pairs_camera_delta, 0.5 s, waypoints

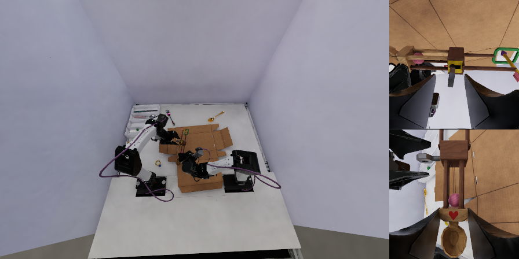R -88 177 878, -40 -58 71, 60 41 68, 40. L -123 86 889, 41 49 77, 16 -87 47, 44. Camera 957, 1 -54 -84

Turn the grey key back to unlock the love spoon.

R: position x=+0 y=+0 z=+0 grip=-40 | L: position x=-4 y=-2 z=+3 rotation rx=+0.6 ry=-1.4 rz=+0.9 grip=-1
